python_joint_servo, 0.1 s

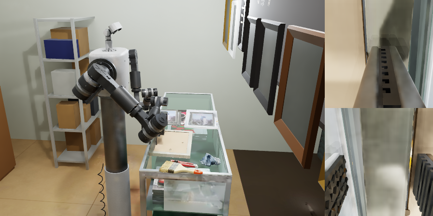R joints -42 80 14 -105 50 103 -2, 288 -126 32, 0 -1 -100, 100 -6 0, 38. L joints -97 -110 164 -103 1 123 19, 299 21 43, 4 0 -100, -100 5 -4, 0. Camera 511 -1779 877, -9 93 -34, 100 10 0
right.servo_j([-0.739, 1.392, 0.245, -1.825, 0.871, 1.803, -0.042])
right.gripper.move(0.038)
left.servo_j([-1.693, -1.917, 2.858, -1.796, 0.018, 2.151, 0.323])
left.gripper.move(0.000)

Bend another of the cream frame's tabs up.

right.servo_j([-0.713, 1.394, 0.234, -1.830, 0.891, 1.806, -0.024])
right.gripper.move(0.041)
left.servo_j([-1.690, -1.938, 2.850, -1.797, 0.024, 2.167, 0.334])
left.gripper.move(0.033)
